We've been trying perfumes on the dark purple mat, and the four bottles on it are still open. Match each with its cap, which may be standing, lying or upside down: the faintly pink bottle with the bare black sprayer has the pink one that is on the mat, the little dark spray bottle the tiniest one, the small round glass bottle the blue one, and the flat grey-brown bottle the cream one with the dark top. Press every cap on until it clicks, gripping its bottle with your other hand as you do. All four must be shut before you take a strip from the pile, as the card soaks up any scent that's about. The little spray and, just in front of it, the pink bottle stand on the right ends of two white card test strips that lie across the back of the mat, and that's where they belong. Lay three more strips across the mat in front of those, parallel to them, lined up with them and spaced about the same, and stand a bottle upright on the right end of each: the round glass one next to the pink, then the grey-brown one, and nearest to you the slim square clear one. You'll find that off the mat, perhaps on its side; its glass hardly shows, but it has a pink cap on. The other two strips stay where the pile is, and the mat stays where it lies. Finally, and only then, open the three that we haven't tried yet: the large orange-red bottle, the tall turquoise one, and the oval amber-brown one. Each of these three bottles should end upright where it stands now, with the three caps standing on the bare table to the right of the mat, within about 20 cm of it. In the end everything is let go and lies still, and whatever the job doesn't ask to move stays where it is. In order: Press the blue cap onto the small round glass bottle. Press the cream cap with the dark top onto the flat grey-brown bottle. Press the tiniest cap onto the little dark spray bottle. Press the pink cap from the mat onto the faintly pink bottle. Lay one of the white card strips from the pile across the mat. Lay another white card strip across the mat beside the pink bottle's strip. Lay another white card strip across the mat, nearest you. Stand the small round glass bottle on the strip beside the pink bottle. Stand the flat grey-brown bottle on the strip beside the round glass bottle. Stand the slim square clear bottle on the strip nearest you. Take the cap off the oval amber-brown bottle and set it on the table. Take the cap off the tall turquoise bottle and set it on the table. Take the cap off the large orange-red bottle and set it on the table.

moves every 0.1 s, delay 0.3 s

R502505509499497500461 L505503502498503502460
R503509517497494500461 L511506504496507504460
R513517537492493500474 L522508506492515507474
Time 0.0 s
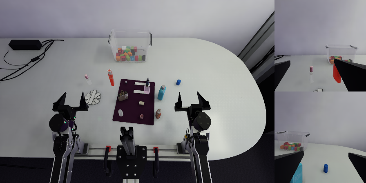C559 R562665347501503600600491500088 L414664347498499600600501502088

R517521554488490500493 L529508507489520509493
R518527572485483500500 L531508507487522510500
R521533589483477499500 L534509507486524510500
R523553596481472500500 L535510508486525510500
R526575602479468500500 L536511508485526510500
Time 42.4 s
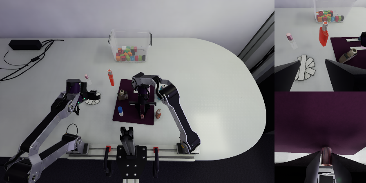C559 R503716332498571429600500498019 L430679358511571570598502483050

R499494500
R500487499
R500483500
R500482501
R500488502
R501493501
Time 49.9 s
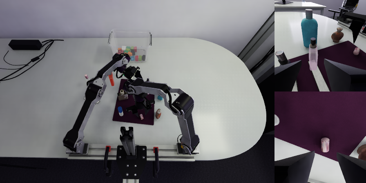C559 R502709333509597476594500533043 L505703382576551459452500412045

R499515502 L512508493500497500500
R499520502 L518512487500496500500
R500521501 L520513483
R501518500 L516510484
R500515500 L512508489
R500508500 L505505494
R500504500 L501503497
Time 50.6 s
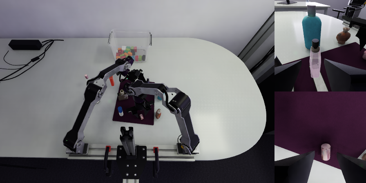C559 R502716334509597476594500533043 L511707379578551463457501410045

R500501500500500500460 L499502499499499501460
R499501500500500501460 L499502500499499501460
R500501500500500501471 L499502499499499500470
R500501501501500500482 L499502499499499500481
R500501501501500500482 L499502500500500501481
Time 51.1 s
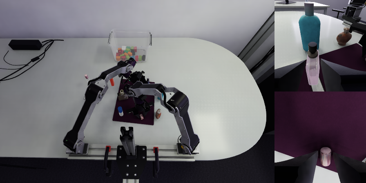C559 R502718334509596475594500533024 L514708377578550463457501410026

R499501500500500500482 L500501500500500500481
R500491502502500500490
R500481504503500500490
R502475513512502502490
R503473522520504504490
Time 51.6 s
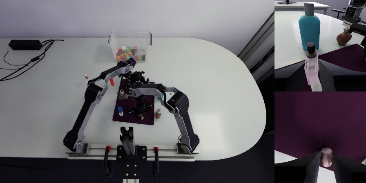C559 R502718334509596475594500533019 L514708377578550463457501410021

R504473527527504505490
R505473530530505506490
R505473530530505506490
R505473529530505506490
R505474528530505506490
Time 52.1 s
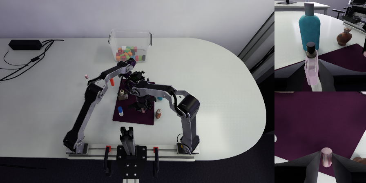C559 R504709344505600503596494528019 L514708377578550463457501410021

R505474527530504506490
R505475527530504506490
R506475527530505506490
R506476526529505505490
R506478526529504504490
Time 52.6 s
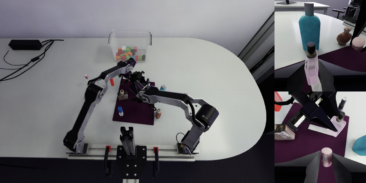C559 R507698360499585553599492515019 L514708377578550463457501410021

R506479526528504504490
R508481526528505504490
R508489521522505503490
R508498517517504502490
R506509510509503500490
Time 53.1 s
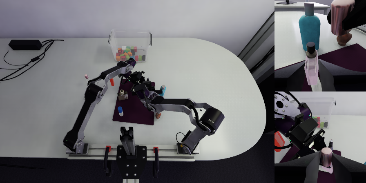C559 R509684374498546589600497504019 L514708377578550463457501410021

R505518505503502499490
R503515501
R502508500
R501503500
hold
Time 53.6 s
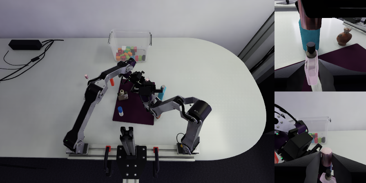C559 R510684380501526597600501499019 L514708377578550463457501410021

hold
hold
R502504500
R503508499
R504510498
R503510497
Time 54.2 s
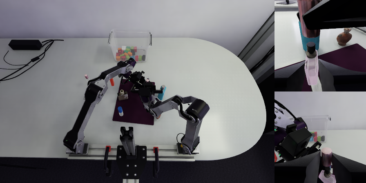C559 R511685380501526597600500499019 L514708377578550463457501410021

R501509500
R499509502
R499508501
R499505501
hold
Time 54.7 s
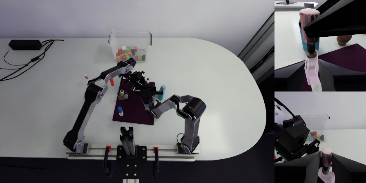C559 R512688380501525597600500498019 L514708377578550463457501410021

hold
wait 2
R500508500
R501515500
R502521498498500499490
R504524496496500497490
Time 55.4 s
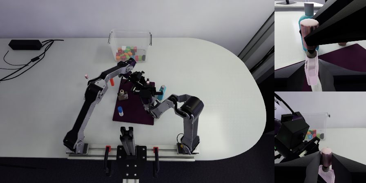C559 R512690380502526597600499498019 L514708377578550463457501410021

R505525493494499495490
R507527491492499493490
R507527491492499493490
R508530490491499492490
R508527490491499492490
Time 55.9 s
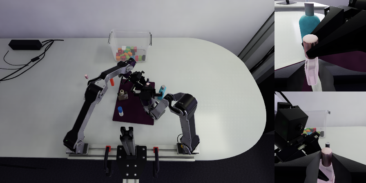C559 R512695380502526597600499498019 L514708377578550464457502410021

R508527490492499492490
R506521492493499494490
R505515494495500496490
R503507497498500498490
R501499500501501501490
R500497501
R499494502502500502490
R499495501
R500497501
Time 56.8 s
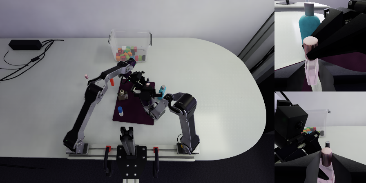C559 R512696380501527596600499499019 L514708377578550463457502410021

R500497501
R500497501
R500497501
R500497501
R500497501
R500497501
R500498500
R499498500
R500498500
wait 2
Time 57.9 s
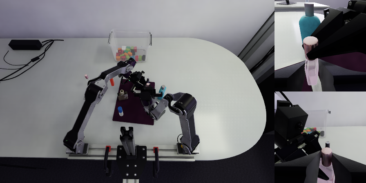C559 R512696380501526597600500499019 L514708377579550464457502410021

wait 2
R499499500500501501517 L499501500500500501522
R499499500500501500517 L499501500500500501522
R499500500500500500514 L500501500499500500517
R499505498
R499506498
R500505499
R500504499
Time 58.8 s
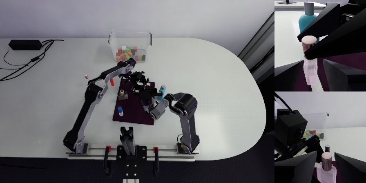C559 R512693381502524597600502497034 L514708377578550463457501410041

R500503499 L492496504
R500502500 L484494508
R500492499 L471488515500497501493
R500483498 L462483521500495502493
R500464496 L467468517498487506495
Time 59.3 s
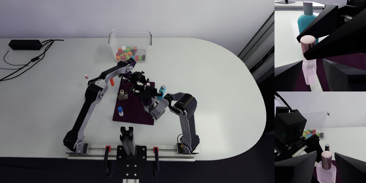C559 R512694381502524597600501497034 L512708377578550462456500410041

R500452494 L477455513497480509500
R508455487499498502516 L476449505497476511500
R517464480496497503516 L471453500497475512500
R532477470491496503509 L456469498497474513500
R543485464487496502500 L446483498496473514500
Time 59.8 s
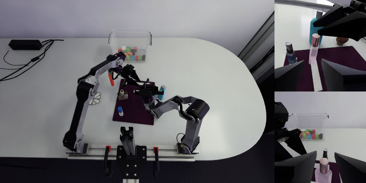C559 R513686378503529596600497498038 L499698384578557475477489403034

R550486461486497502500 L440492498495473514500
R551485461487497502500 L440495498495473513500
R553485460487497503500 L440496498495473513500
R555485460488497502500 L440496498495473513500
R550485466491499502500 L442501498494473514500
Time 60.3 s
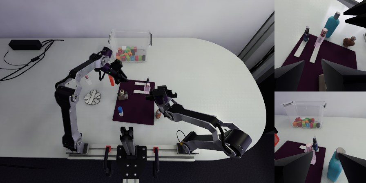C559 R528682363495551586600496508050 L477689384566575502525480405034

R544485472493501502500 L443506498494473514500
R531487483496502501500 L446515497494473514500
R523490491499503501500 L448521496493472514500
R512494497 L452530496493473514500
R507496499 L454535497493474513500
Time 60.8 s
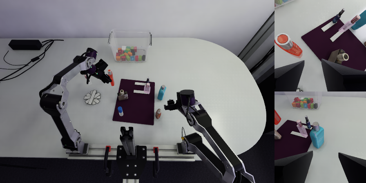C559 R548681345488571570598499518050 L449691384540590519570484430034

R502497500 L461534497494477512500
R500498500 L466534496493480510500
L478525496495486507500
L485517497497491504500
L493509498499496502500
